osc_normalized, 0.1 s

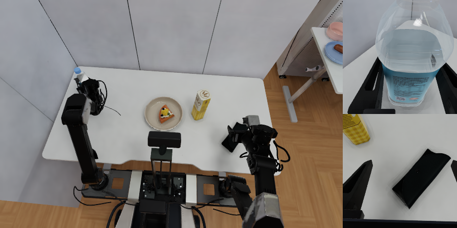R 215 -326 187, 81 6 -58, 8 -100 0, 96. L 490 478 84, 74 64 -22, 65 -76 -3, 58. Camera -147 -25 952, 47 1 -88, 5 -100 2

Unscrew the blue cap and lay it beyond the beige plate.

[0.000, 0.000, 0.000, 0.000, 0.000, 0.000, -1.00, -0.003, -0.001, -0.002, 0.000, 0.000, 0.000, 0.64]
